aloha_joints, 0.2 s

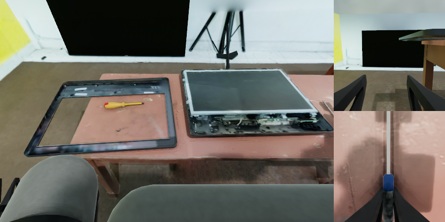R joints -54 79 -69 -68 79 34 -19, 410 -575 15, 37 -4 -93, -11 -99 0, 13. L joints 31 19 52 -66 63 -39 -82, 246 560 -56, 95 4 32, 5 -100 -1, 51. Torso joints 258. Base. Camera 63 61 482, 67 -1 -74, 0 -100 1
[0.546, 0.336, 0.905, -1.150, 1.102, -0.683, -1.431, 0.57, -0.947, 1.381, -1.212, -1.195, 1.372, 0.589, -0.339, 0.14, 0.258, 0.000, 0.000, 0.000]

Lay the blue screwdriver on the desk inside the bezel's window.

[0.546, 0.336, 0.905, -1.150, 1.102, -0.683, -1.431, 0.58, -0.998, 1.392, -1.212, -1.211, 1.372, 0.654, -0.339, 0.00, 0.258, 0.000, 0.000, 0.000]
